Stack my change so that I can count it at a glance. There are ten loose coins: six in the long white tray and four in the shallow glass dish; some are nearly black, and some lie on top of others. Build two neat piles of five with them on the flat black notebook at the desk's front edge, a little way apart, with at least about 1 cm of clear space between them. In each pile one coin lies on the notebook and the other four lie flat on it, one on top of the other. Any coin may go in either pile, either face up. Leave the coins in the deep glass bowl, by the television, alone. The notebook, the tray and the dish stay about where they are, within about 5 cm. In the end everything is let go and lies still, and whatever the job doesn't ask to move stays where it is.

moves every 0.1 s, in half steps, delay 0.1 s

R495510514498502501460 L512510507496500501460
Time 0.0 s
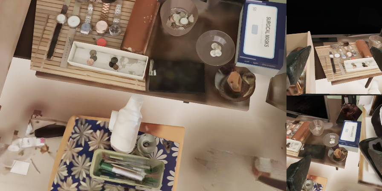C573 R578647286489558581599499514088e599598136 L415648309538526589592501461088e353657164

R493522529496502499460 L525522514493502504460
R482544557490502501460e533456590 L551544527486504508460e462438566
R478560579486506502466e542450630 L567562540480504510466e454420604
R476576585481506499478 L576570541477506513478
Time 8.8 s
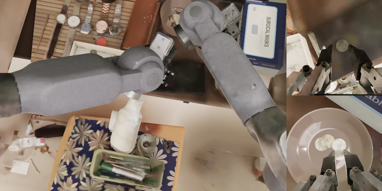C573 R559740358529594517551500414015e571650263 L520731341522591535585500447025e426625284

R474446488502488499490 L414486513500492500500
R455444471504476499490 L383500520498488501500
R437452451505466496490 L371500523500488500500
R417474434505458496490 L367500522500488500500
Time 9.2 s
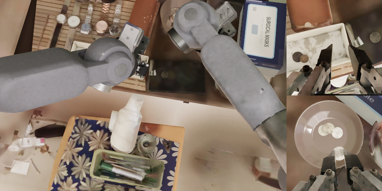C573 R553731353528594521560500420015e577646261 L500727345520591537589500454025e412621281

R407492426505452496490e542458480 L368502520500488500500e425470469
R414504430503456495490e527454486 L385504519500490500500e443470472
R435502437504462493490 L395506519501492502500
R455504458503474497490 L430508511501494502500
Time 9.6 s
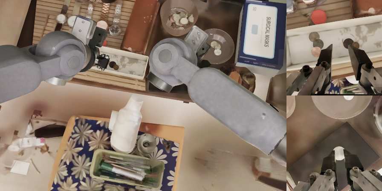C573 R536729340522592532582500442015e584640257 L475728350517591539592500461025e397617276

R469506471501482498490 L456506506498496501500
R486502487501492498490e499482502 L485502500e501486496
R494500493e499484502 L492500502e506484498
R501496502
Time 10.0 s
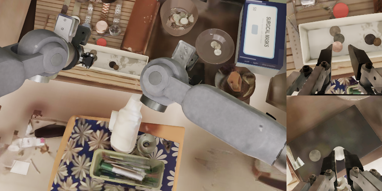C573 R531731335520591535587500451015e586639256 L466729351515591538593500463025e393616274

hold
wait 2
R505514511 L505522509
R511528524 L509544518
R514534519 L502548516
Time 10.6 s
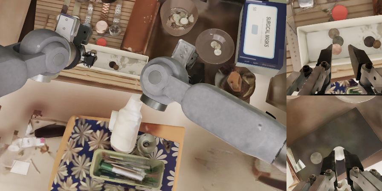C573 R531732337520591536587500451015e585638256 L468731353516591539593500463025e395616275

R511530511 L499534513
R506520507 L498520509e521496507
R502514501 L499516502e518490505
R500508500e497492503 L494512502
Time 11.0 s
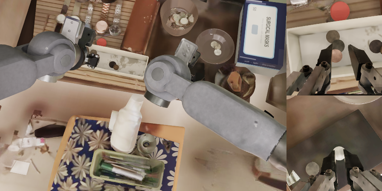C573 R533736339520591536587500451015e584640257 L469738354516591538593499463025e399619277

R499506498e497492503 L494510502
R500502500500500500514 L498510499500500500494
R499502498500500500512 L496512495501500502494
R499502498500500500509 L498510492500500500484e509492502
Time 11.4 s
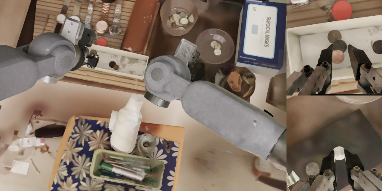C573 R533737339520591536587500451020e584640257 L468739355516591539593500463023e400618277

L498510492500500500487e511490501
R501488498 L498510492499500502491
R501474498 L498510492498500501493
R510458508500498500500 L499496498498500501493
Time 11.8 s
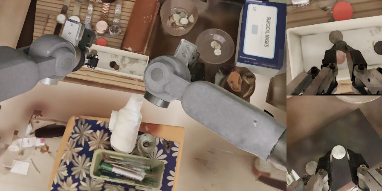C573 R533736339520591535587499451025e584639257 L468739355516590540593500464015e401617277

R519452516501496502500 L499482504496500501493
R543468530501492502500 L502462506
R563486539500488500500 L506444507
R588496548502486499500 L528446494e515458494
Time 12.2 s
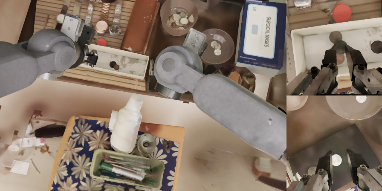C573 R538729343517592536590500457025e588635255 L468735355515591538593500464015e402614277

R598498554502484499500 L546456485e529460498
R596506548499486498500 L574476473
R583512544500488500500 L590492467502504501490
R556512528500494500500 L612500457
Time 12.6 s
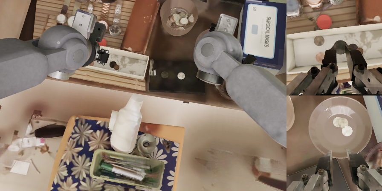C573 R554730353513591539595500469025e593634251 L479727352515591539593500464015e408609277

R540512516500498500500e498486501 L618504453
R514506506e495482504 L620502454e554540522
R511498503 L619500457e548556522
L609508460497502497490
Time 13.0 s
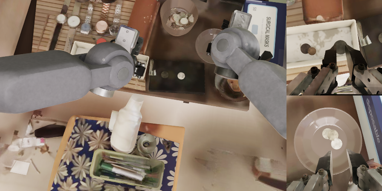C573 R561732356512591539596500471025e593633250 L502727343514591540593502463015e420612281

L596512463
L557510482e526550512
L539506489e505558509
Re493488504 L521506492
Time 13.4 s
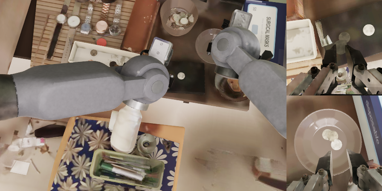C573 R561731356512591539596500471025e593632250 L518729337515591539592501461015e429620284

Re495488504 L510502497
hold
hold
hold
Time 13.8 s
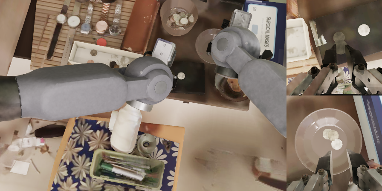C573 R561731356512591539596500471025e592631251 L520729336516591538592500462015e429624284

hold
R501518512 L503514512
R502538522 L508528521
R504544515 L505532519e503546503
R505536509 L500528516e497548503
R504522505e483498513 L502520506
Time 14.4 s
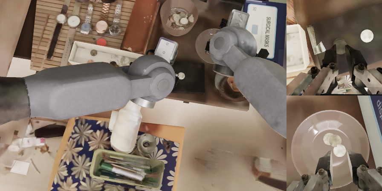C573 R561737360511591540596501471025e590634253 L522734340516591539592501461015e431629285

R502516501e486492510 L501512504
R504510501 L502506501
R503512497
R500514494498500499495 L500500500500502500514e492516500
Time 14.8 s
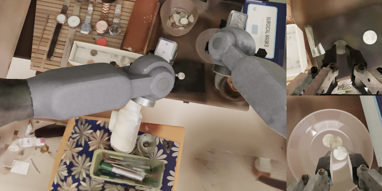C573 R562739361511591540596501471025e588633255 L522736340516591538592500462015e430633285

R501516489498500499495 L500500500500502500511e490516501
R501516489498500499484 L499500498499498498508
R499516490498500501486
R499514490498500501491 L498486499
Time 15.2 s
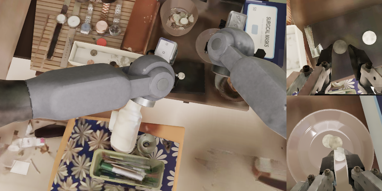C573 R562740361512591540596500471016e587634255 L522736340516591539592500461025e429634285

R499514490498500501494 L498472499
R500500494496498499494e495488504 L489456505
R501486498496498499494e493480504 L479448508500504500500
R492464492 L448466516500506500500
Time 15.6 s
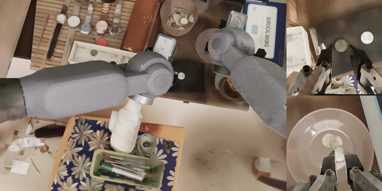C573 R562740360512591539596500471015e587632255 L520730341516591538592500461025e426632285

R482446486502498499490 L429486522502506499500
R453448463502494501490 L401500525501506502500
R433456444501490502490 L395502525498510501500
R409478426498486501490 L388498531500510500500
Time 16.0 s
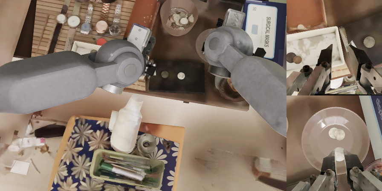C573 R556731355512591539596500473015e589627253 L505727345519591538590500456025e413628283

R399490418500486500490 L388500529500508500500e429462474
R405502420499486502490 L389500526500508500500e441454473
R418504429499488502490 L384498532501508504500
R447502452500494500490 L395504527501506502500
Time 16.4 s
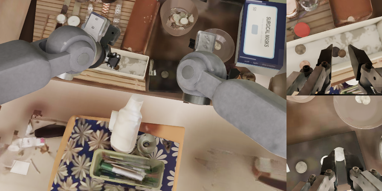C573 R538729340508591540598500481015e591624251 L482727351522591536586500449025e399622278

R462502467500494500490 L415508523500506500500
R482500486 L440508515e492462488
R495498495 L460504511e511452495
L475498509
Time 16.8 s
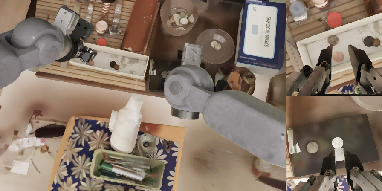C573 R532730335507591540599500484015e591623251 L468729355523591535584499446025e392619274

Re504512499 L487500506
Re504512499 L498498501
R497502497
hold
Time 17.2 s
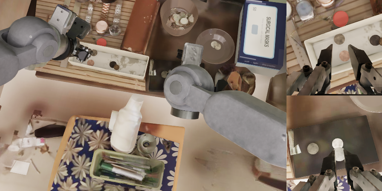C573 R532729335507591541599500484015e591625251 L466729356522591535584500446025e393616274

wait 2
R501516512 L507522509
R505530526 L511546518
R506532523 L510548512
R506528515 L503536510e537496515
